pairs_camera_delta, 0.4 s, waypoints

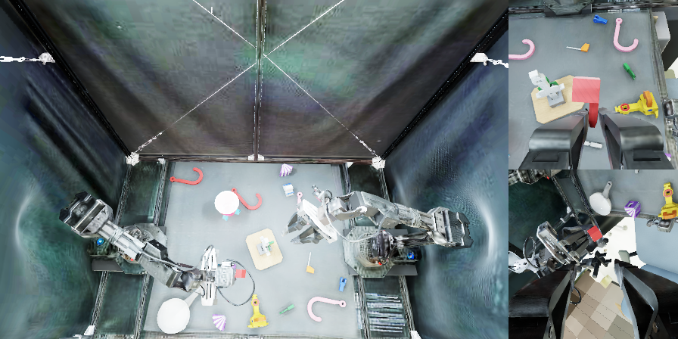R 101 193 819, -73 49 48, 67 63 39, 36. L -66 331 890, 67 27 69, 0 93 -37, 8. Camera 1240, 1 -44 -90

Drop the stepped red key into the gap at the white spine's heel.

R: position x=-28 y=+17 z=-26 rotation rx=+8.8 ry=-9.7 rz=-4.4 grip=+1 | L: position x=+7 y=-18 z=-12 rotation rx=-0.5 ry=+1.4 rz=-2.6 grip=-8
